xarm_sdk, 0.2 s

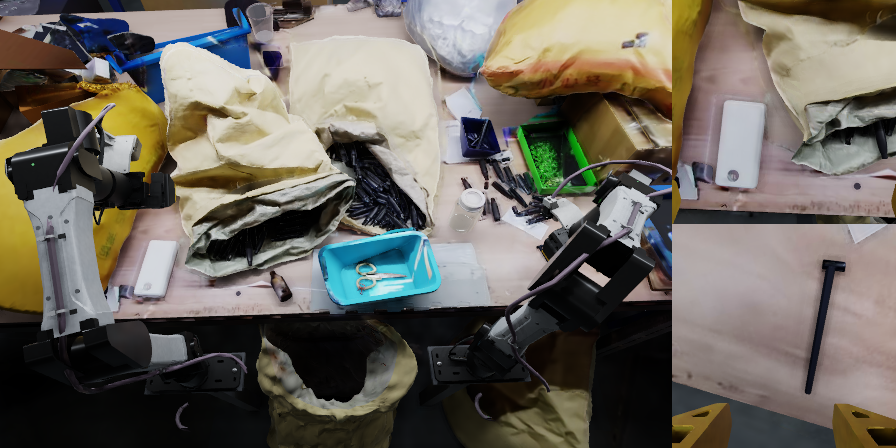R 215 -510 112, 7 2 -100, 36 -93 1, 44. L 271 362 304, 44 1 -90, 3 -100 0, 94. Camera -163 -10 926, 50 0 -87, -3 -100 -2
right.set_servo_cartesian([215.2, -510.5, 111.8, 179.6, -4.5, 21.2])
right.set_gripper_position(394)
left.set_servo_cartesian([271.1, 362.3, 303.9, 179.9, -26.0, 1.9])
left.set_gripper_position(850)

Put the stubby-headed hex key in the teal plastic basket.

right.set_servo_cartesian([217.4, -524.6, 103.9, 180.9, -5.3, 18.0])
right.set_gripper_position(385)
